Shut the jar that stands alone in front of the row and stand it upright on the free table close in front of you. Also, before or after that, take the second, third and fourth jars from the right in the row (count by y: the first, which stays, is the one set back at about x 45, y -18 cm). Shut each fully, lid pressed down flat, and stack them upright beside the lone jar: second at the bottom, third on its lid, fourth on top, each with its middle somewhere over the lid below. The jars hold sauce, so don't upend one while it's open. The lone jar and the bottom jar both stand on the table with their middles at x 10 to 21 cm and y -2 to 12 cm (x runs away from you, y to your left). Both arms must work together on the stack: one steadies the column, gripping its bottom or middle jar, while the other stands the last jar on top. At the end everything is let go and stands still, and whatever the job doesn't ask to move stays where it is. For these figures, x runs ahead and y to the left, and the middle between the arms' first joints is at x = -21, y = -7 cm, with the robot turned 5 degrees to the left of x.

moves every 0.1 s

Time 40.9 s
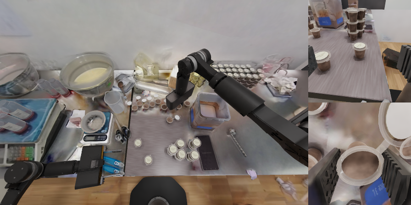C558 R537639333511599502579490560037e586557267 L469633263598518512512499401080e392612170

R501499501
hold
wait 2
R494500496e499502499
R480498483501499500490e498508495
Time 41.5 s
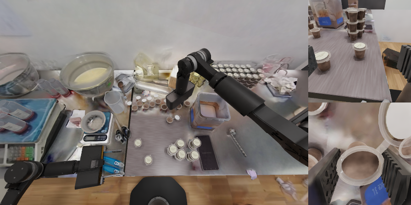C558 R536638332511599503580489560037e585558267 L469633263598518512512499401080e392612170

R461496463502497500490e497515490
R446497441503494500490e495521485
R440499419502491500490e493523482
R443501399500488500490e493524481
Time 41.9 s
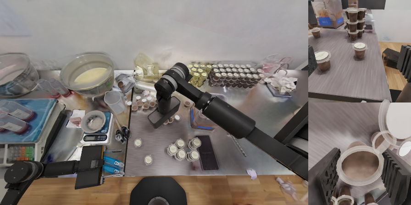C558 R515636304511599506575488565037e584565261 L469633263598518512512499401080e392612170

R454501390499487500490e494522481
R469501394498487500490e495519483
R483501413498489500490e496515486
R492501445499493499490e497509491
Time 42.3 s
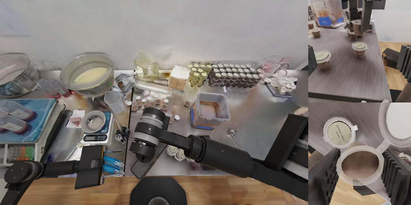C558 R504637266510599505564489576037e582572255 L469633263598518512512499401080e392612170

R497501477500497500490e498503496
R499500495
hold
hold
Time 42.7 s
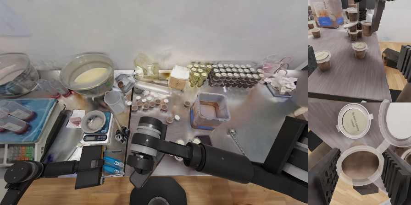C558 R504636262510599505563489577037e582573255 L469633263598518512512499401080e392612170

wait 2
R496501504
R492502508
R494501506
R494500505
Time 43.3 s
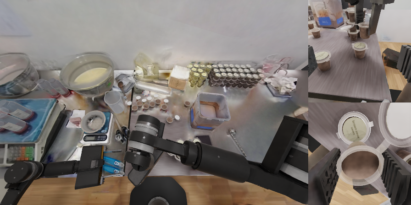C558 R502638264510599505563489577037e580572254 L469633263598518512512499401080e392612170

R493501506
R491502506
R491502506
R494506504
